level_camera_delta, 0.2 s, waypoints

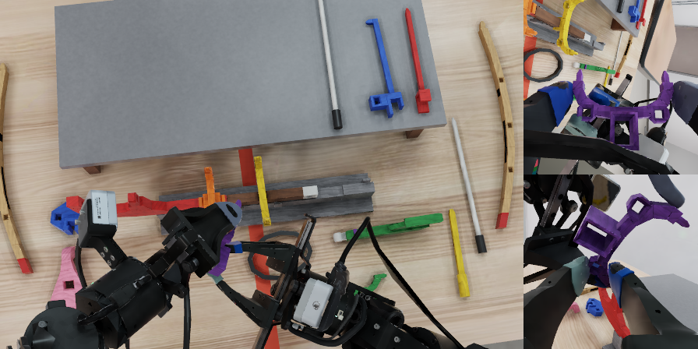R -51 637 82, -88 -34 34, 40 -12 91, 18. L -47 616 108, 61 52 60, 44 -85 28, 81. Camera 824, 0 97 26, 100 0 0

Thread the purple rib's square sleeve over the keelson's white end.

R499499501499500500488 L500500500500500500489
